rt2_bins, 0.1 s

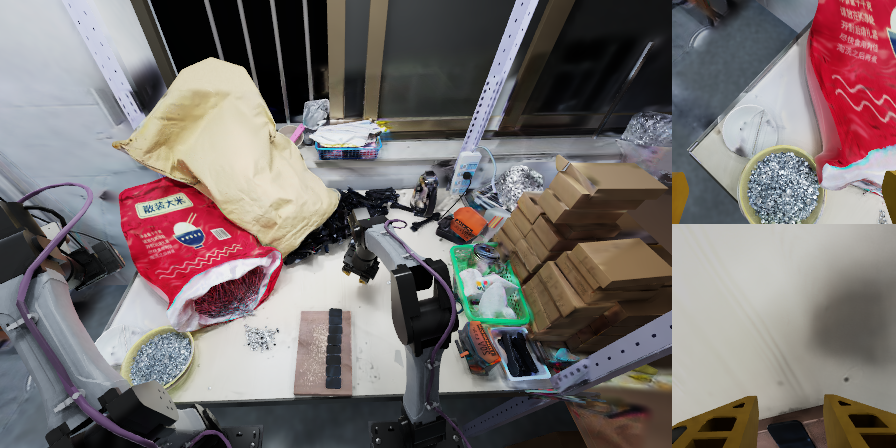R 396 -118 92, 11 15 -98, -48 -86 -19, 29. L 236 443 354, 46 41 -79, 67 -74 0, 93. Camera -91 -50 827, 69 -1 -72, -3 -100 -1

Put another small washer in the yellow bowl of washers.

0 133 117 128 125 130 118 176 128 128 128 128 128 128 0
